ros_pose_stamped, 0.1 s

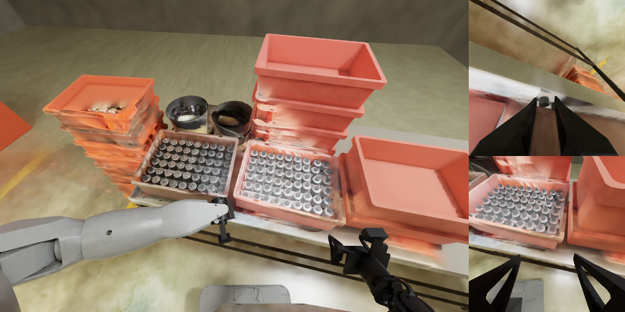R 282 -276 166, 80 -3 -60, -3 -100 1, 89. L 413 120 13, 29 8 -95, -24 97 1, 31. Base. Camera 159 60 743, 60 0 -80, 0 -100 0
right_pose: {position: {x: 0.2822, y: -0.2758, z: 0.1664}, orientation: {x: 0.893, y: -0.010, z: 0.450, w: 0.009}}
right_gripper: {position: 0.0893}
left_pose: {position: {x: 0.4130, y: 0.1196, z: 0.0134}, orientation: {x: -0.117, y: 0.982, z: 0.021, w: 0.150}}
left_gripper: {position: 0.0307}
base: {forward: 0.0000, left: 0.0000, turn_left: 0.000}

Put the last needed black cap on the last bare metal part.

right_pose: {position: {x: 0.2822, y: -0.2757, z: 0.1664}, orientation: {x: 0.893, y: -0.011, z: 0.449, w: 0.009}}
left_pose: {position: {x: 0.4128, y: 0.1201, z: 0.0130}, orientation: {x: -0.117, y: 0.982, z: 0.022, w: 0.150}}
left_gripper: {position: 0.0202}
